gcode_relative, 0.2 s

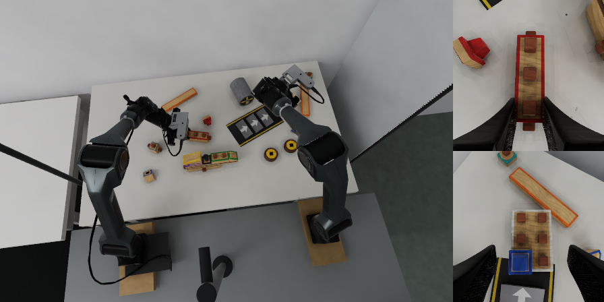R 467 -259 103, 27 -43 -86, -84 -54 0, 81. L 389 128 35, -5 -49 -87, -98 17 -4, 31. Camera -46 -5 908, 37 -2 -93, -9 -100 -2

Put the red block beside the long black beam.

T2 G91 G1 X0.2 Y0.0 Z0.5 A0.3 B-0.2 C0.0 S0.0
